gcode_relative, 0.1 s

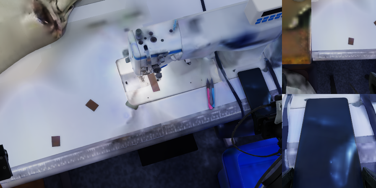R 273 -485 14, 83 -2 -56, -5 -100 -4, 78. L 277 269 306, 49 -1 -87, 0 -100 1, 98. Camera 51 -17 1045, 35 -10 -93, -28 -96 0

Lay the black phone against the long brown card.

T1 G91 G1 X-2.4 Y11.3 Z6.7 A-0.4 B-0.8 C0.2 S66.2
T2 G91 G1 X0.0 Y0.0 Z0.0 A0.0 B0.0 C0.0 S98.2
